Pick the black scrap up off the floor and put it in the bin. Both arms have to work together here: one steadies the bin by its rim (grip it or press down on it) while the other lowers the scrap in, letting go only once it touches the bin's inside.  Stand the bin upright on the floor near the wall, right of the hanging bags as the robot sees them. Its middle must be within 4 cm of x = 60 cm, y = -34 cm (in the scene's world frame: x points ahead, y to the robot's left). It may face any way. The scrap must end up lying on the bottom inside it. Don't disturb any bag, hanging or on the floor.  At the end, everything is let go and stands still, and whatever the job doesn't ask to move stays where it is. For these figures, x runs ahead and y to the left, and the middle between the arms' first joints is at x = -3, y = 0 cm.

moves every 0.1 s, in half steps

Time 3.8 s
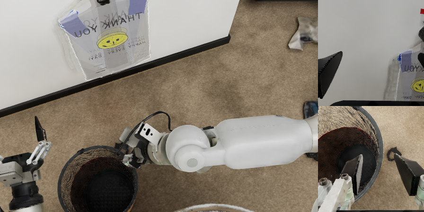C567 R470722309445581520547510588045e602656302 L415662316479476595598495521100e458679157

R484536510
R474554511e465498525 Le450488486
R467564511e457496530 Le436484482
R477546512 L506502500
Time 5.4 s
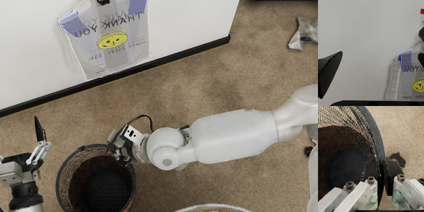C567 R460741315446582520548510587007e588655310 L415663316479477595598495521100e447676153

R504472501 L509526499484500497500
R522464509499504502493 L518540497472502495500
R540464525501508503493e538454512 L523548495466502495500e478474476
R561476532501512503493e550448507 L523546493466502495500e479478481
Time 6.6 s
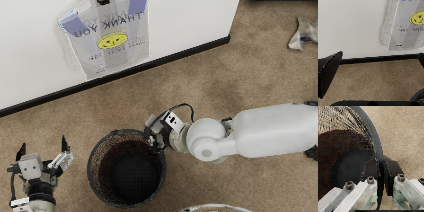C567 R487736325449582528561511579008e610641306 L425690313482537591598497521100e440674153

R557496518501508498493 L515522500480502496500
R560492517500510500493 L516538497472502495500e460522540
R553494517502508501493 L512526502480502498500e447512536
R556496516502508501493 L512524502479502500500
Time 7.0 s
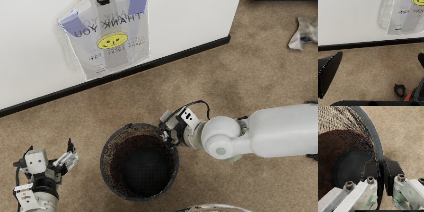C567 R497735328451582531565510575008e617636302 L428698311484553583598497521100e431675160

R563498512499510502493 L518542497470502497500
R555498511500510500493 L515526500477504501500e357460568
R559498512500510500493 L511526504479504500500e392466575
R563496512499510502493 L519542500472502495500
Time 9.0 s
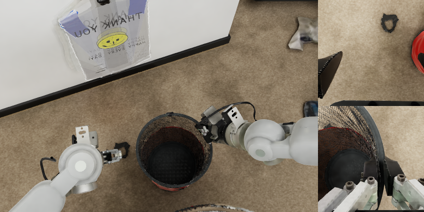C567 R527741335457581540577510563007e632627287 L452744310496596528598499518100e394669221

R499502496 L512522510
R499502496 L512516508e494486532
R499502496 L510514507e487476536
R499502496 L504510508499502502500
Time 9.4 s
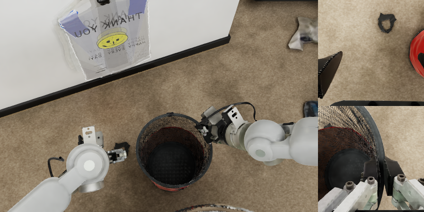C567 R527741334457581540577510563007e632627287 L455747311496596528598499518100e393667226

L505512506
L508510507e493482529
L508510509e489476534
L499506508
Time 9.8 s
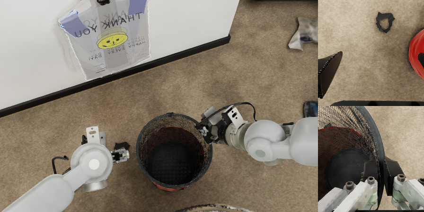C567 R527741334457581540577510563007e632627287 L457749312496596528599499517100e393665230

L496502505
L499498504e497492510
L498498506e497492510
L498498506
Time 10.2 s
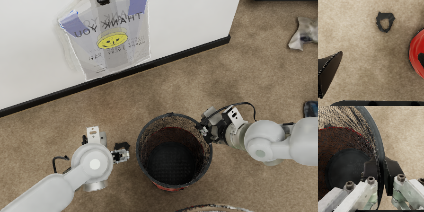C567 R527741334457581540577510563007e632627287 L457750312496596528599500517100e392664231

L498498506
L499498504
hold
hold
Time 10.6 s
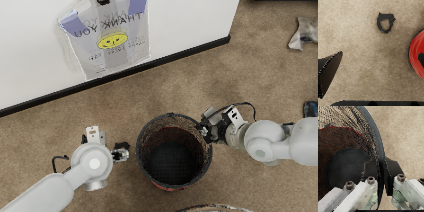C567 R527741334457581540577510563007e632627287 L456750312496596528599500517100e392664231

hold
hold
hold
L500518506500500500460
L500534513500500500460
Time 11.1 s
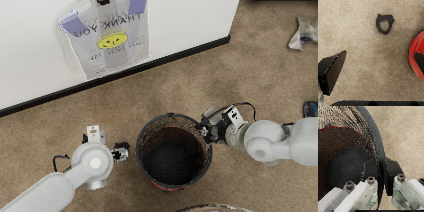C567 R527741334457581540577510563007e632627287 L457752314496596529599499517082e393664232

L499556516500502500460
L499570516500504500466e512504523
L495560509497502501478e507498523
L491556516499502504488
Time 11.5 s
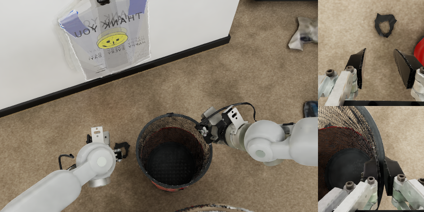C567 R527741334457581540577510563007e632627287 L457762316497596528599499515041e394665235

L497562524
L496562518502502501500
L495566515
L496568513
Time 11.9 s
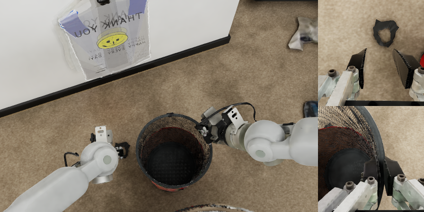C567 R527741334457581539577510563007e632627287 L458774322497595531599499513038e399668239

L496562511499502502500e522510524
L492540506e509500518
L491530508
L498528514
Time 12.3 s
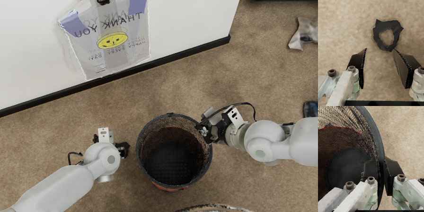C567 R527741334457581539577510563007e632627287 L457783324497595531599499512038e402670242

L497530510
L496526505500502500500
L497522503
L497518501
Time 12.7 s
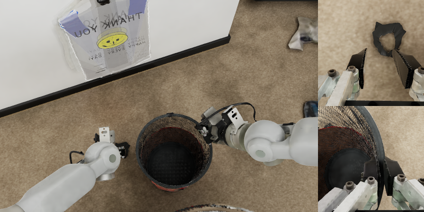C567 R527741334457581539577510563007e632627287 L457787326498595531599499511038e404671243

L499516502
L499518502
L500518500
L499514497e503496511
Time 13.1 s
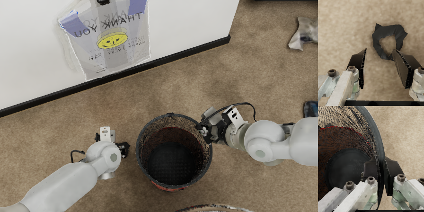C567 R527741334457581539577510563007e632627287 L457790327498595531599499511038e406671245

L499508496e499494508
hold
hold
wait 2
L499512504
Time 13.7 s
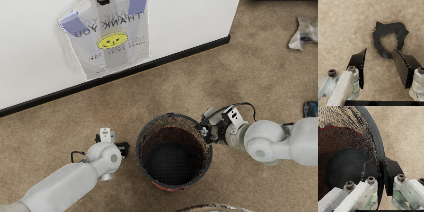C567 R527741334457581539577510563007e632627287 L457791327498595531599499511038e406671246

L499522508
L496532511
L494538511
L492536506
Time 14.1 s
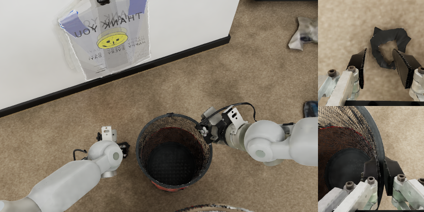C567 R527741334457581539577510563007e632627287 L457796330498595531599499511038e409673248

L493532502
L496524501
L498518499
L497512497499500502461
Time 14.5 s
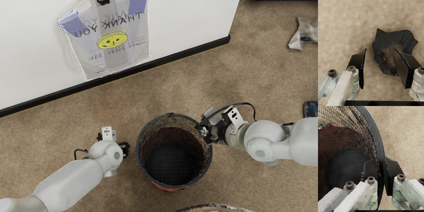C567 R527741334457581539577510563007e632627287 L457800331497595531599499511033e412674249

L497506495501500503461
L500504494500500500473
L502504494498502499488
L499502496500500500488
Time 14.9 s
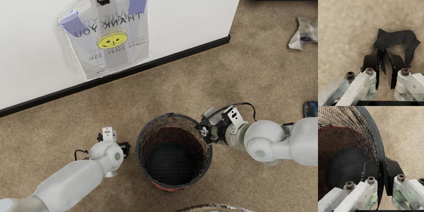C567 R527741334457581539577510563007e632627287 L457800331497595532599499511013e412674249

L497502495500500500488
L499482496
L499462497
L503430503
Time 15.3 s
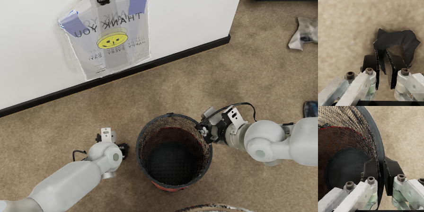C567 R527741334457581539577510563007e632627287 L456798329497595531599500511013e410673248

L508404509
L512390510501500498490
L516386509
L516384509501496496490
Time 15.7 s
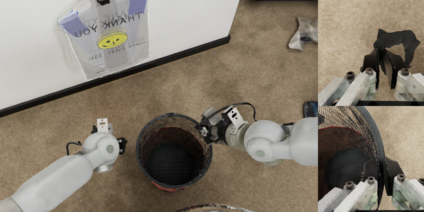C567 R527741334457581539577510563007e632627287 L456776329496596529599501512013e401666246

L517384507499494497490
L518384508499496497490
L520384509499496497490
L517386505497492497490
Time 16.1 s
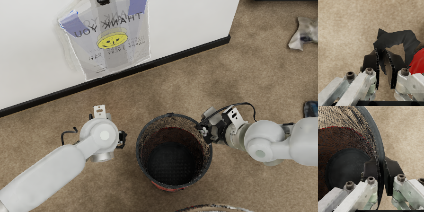C567 R527741334457581539577510563007e632627287 L458755328495597525598500517013e397661248

L519384506497490497490e483454533
L519386506495490496490e485444541
L517386505494490498490
L518392504494488498490
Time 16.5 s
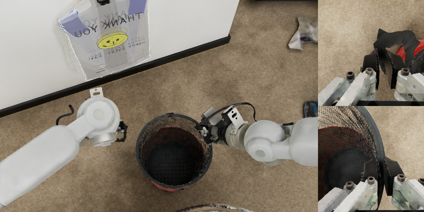C567 R527741334457581539577510563007e632627287 L461733327495598518597500526013e395653254

L523392505495488496490
L514434509499494497490e495448534
L503474511e495470517
hold
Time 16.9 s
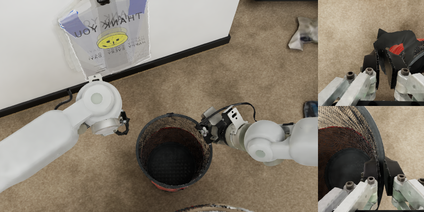C567 R527741334457581539577510563007e632627287 L464723328495598517596500529013e395646259

hold
L501496503
L501496503
hold
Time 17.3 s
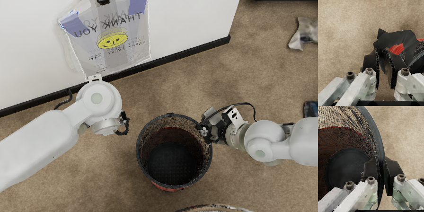C567 R527741334457581539577510563007e632627287 L464723328495598517596499530013e395645260

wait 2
L527496488498496499490
L555490478497494497490
L550492482e512466535
L543492482498500499490e514464536
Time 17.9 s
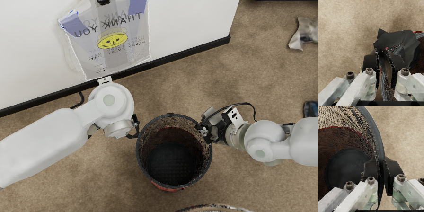C567 R527741334457581539577510563007e632627287 L472721324497599515594498533013e398642265

L551490478496496501490
L572490472495498496490
L545494483e519474531
L541494482496498499490e519464533
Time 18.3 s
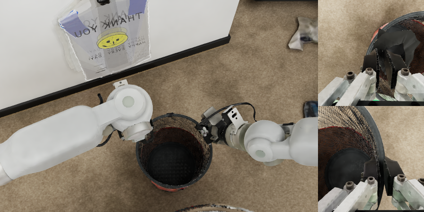C567 R527741334457581539577510563007e632627287 L483720320499599512594497535012e402639271

L550490480496496499490
L567488473497496497490
L544494480e526478529
L548498480496498499490e530476531
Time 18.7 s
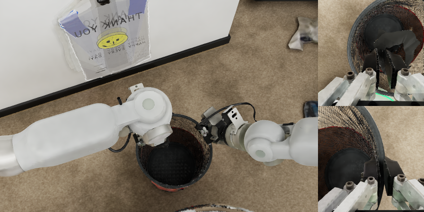C567 R527741334457581539577510563007e632627287 L494718315500600509592496538012e408636278

L552502481496496499490
L569504474495496496490
L542504480
L533526487496498499490
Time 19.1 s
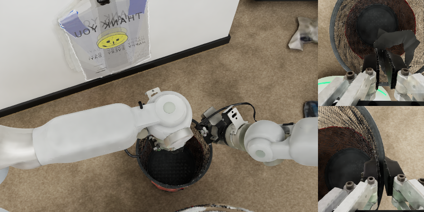C567 R527741334457581539577510563007e632627287 L504718312502600507591496541012e416637282

L533550489e529520509
L541566484496498499490e536528507
L522572490
L507576498
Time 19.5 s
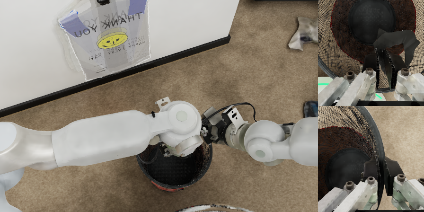C567 R527741334457581539577510563007e632627287 L510730310503600506591495542012e421642283

L500580500
L501554498
L501554498
L503564503
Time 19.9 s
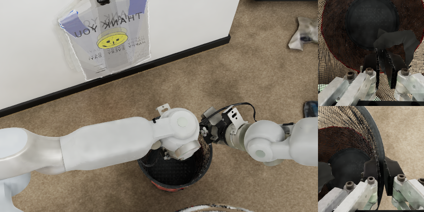C567 R527741334457581539577510563007e632627287 L511742311503600506591495542012e423647281

L499580497e515552478
L499554497e509542480
L504552495
L505562504
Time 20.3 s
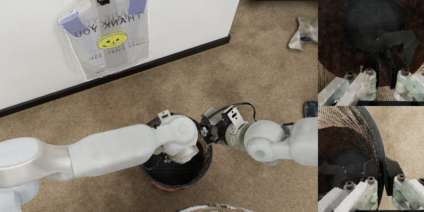C567 R527741334457581539577510563007e632627287 L511754311503600506591495542012e425654278

L501578498
L497554497
L498552499e514534481
L501566503e520542477
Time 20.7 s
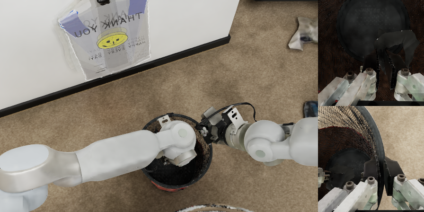C567 R527741334457581539577510563007e632627287 L511766312502600506591495542012e429660276

L504580495
L501554498
L498552499
L501564503
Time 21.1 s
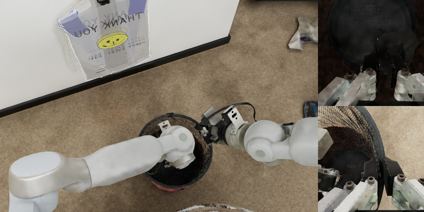C567 R527741334457581539577510563007e632627287 L512775313503600506591495542012e432664274

L499576496e531546470
L495554496e522540469
L500544494
L504540501
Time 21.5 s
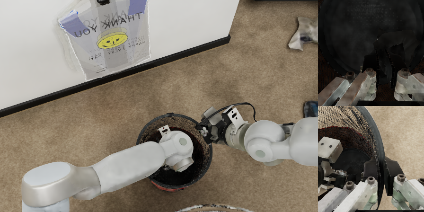C567 R527741334457581539577510563007e632627287 L511787313502600506591495542012e437671269

L501540498
L499534497
L499526497e515522480
L501522496e513522479
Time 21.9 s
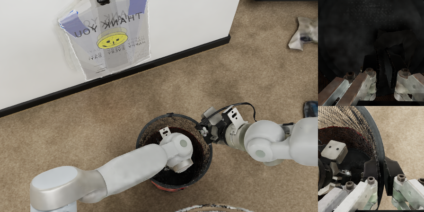C567 R527741334457581539577510563007e632627287 L511793314502600506591496541012e440674268

L502520492
L501518496
L503516499
L503516497
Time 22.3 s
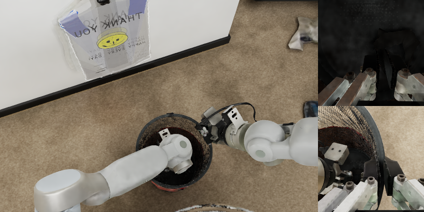C567 R527741334457581539577510563007e632627287 L512796313502600506590495542012e442676266

L501512496
L499508496e504512487
L499506496e502512486
L501506492
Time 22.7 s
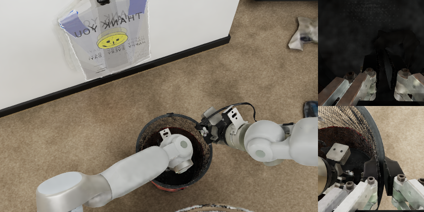C567 R527741334457581539577510563007e632627287 L512797314502600506591495542012e443677265

L499506491
L499506491
L498506493
L498504493
L498504493
L498504493
L498504493
L498504493
L498504493
L498504493
L498504493
L497504495
L497504495
L497504495498500499519
L497504495498500499519
L499502497500498500516
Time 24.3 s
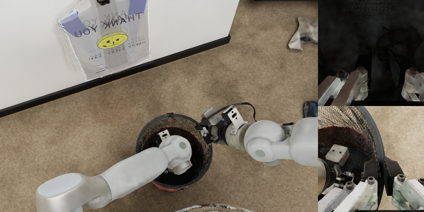C567 R527741334457581539577510563007e632627287 L511798312502600505591496542025e443677264

L503496503500500500505
L503496503
L503496503
L501498504
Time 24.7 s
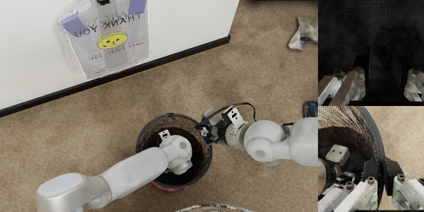C567 R527741334457581539577510563007e632627287 L512798312502600505591496542029e443677264

L499470502
L500442500
L503424503
L504422499e464492495
